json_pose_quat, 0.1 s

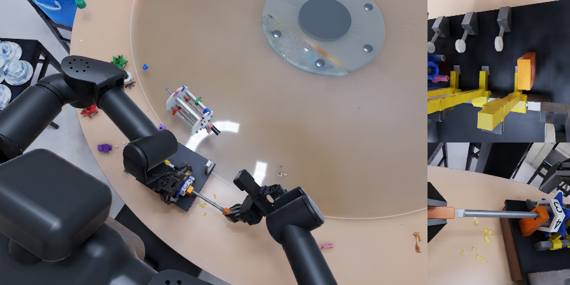R 224 -251 113, -45 47 -76, 86 1 -51, 14. L 219 -60 106, 13 -25 -96, 99 1 14, 100. Camera 162 -221 1010, 26 16 -95, 52 -85 0
{"right": {"position": [0.224, -0.251, 0.113], "rotation": [0.347, -0.704, -0.620, 0.014], "gripper": 0.014}, "left": {"position": [0.219, -0.060, 0.106], "rotation": [0.138, 0.703, 0.696, -0.041], "gripper": 0.100}}

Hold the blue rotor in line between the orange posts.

{"right": {"rotation": [0.347, -0.704, -0.619, 0.015], "gripper": 0.000}, "left": {"position": [0.218, -0.056, 0.127], "rotation": [0.141, 0.704, 0.695, -0.041]}}
